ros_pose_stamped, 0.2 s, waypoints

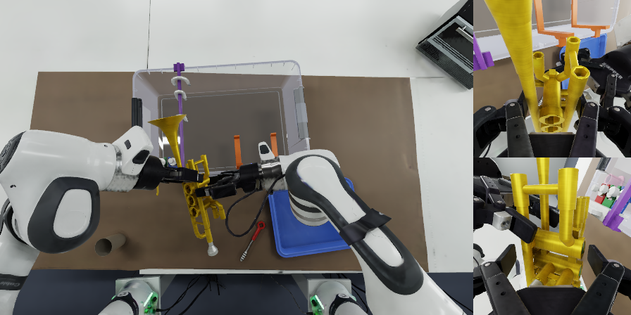R 457 95 294, -18 97 -18, 33 -11 -94, 89. L 479 115 311, -7 -58 -81, 1 -81 58, 57. Camera 460 4 891, 13 -1 -99, 1 -100 1
right_pose: {position: {x: 0.4573, y: 0.0948, z: 0.2935}, orientation: {x: -0.745, y: -0.187, z: -0.039, w: 0.639}}
right_gripper: {position: 0.0890}
left_pose: {position: {x: 0.4791, y: 0.1153, z: 0.3106}, orientation: {x: 0.951, y: -0.007, z: -0.032, w: 0.307}}
left_gripper: {position: 0.0570}

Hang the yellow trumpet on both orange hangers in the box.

right_pose: {position: {x: 0.4553, y: 0.0945, z: 0.2901}, orientation: {x: -0.749, y: -0.185, z: -0.040, w: 0.635}}
left_pose: {position: {x: 0.4795, y: 0.1150, z: 0.3126}, orientation: {x: 0.951, y: -0.010, z: -0.032, w: 0.308}}
left_gripper: {position: 0.0161}
